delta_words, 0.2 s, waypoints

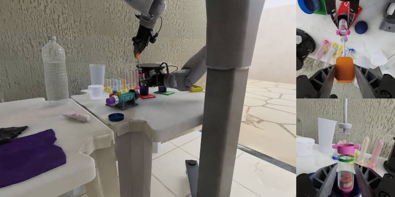R -30 168 989, -83 10 55, 54 -16 83, 28. L -61 14 979, -33 86 40, -57 16 -81, 32. Camera 254, 0 27 96, 100 1 0

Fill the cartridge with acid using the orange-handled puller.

R down 1 near 1 tipaway 0 close 28 L right 0 close 32
